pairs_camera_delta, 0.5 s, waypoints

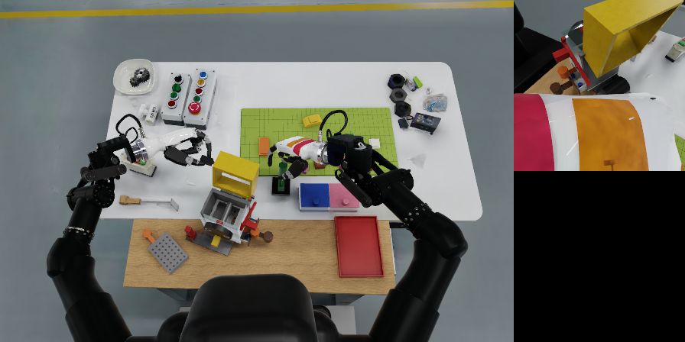R 48 0 1087, -69 64 34, -53 -77 35, 37, tips -71 108 181, -80 174 201, -69 120 145, -87 120 134, -108 124 127. L -127 -28 1045, 82 57 -5, 53 -71 47, 17, tips -1 144 170, 5 186 182, 17 144 132, 32 153 122, 53 161 116. Camera 1207, -2 -41 -91

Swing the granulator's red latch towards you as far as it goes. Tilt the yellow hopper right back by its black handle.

R: position x=+3 y=-3 z=+10 rotation rx=+2.0 ry=+0.1 rz=-4.8 grip=+6 thumb thumb_x=+0 thumb_y=+1 thumb_z=+0 index index_x=+0 index_y=-1 index_z=+0 | L: position x=+0 y=-1 z=+2 rotation rx=+0.3 ry=-0.7 rz=-0.1 grip=-12 thumb thumb_x=+0 thumb_y=+0 thumb_z=+0 index index_x=+0 index_y=+0 index_z=+0
